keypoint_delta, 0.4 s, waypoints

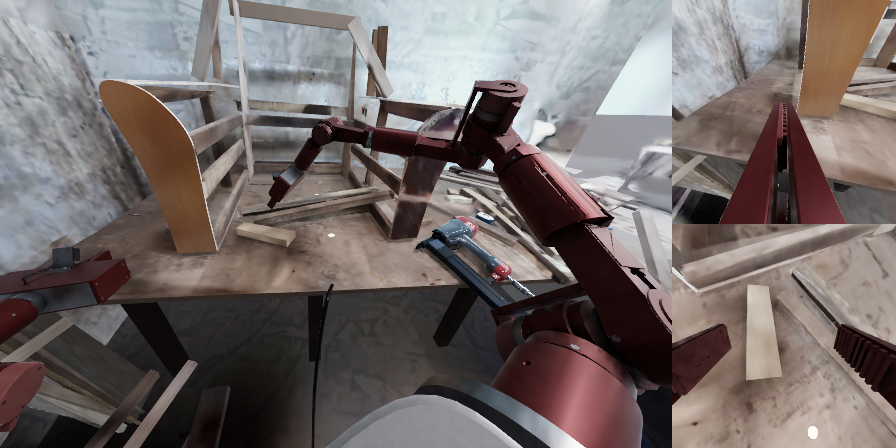R -183 336 699, -51 79 33, 35 -16 92, 87. L -484 336 356, -28 25 93, 96 0 29, 0. Base. Head -36 33. Camera 508, 3 53 85, 100 -6 0

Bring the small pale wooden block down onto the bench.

R448611509524506458507535457 L500500500500500500500500500 B500500500 E500500
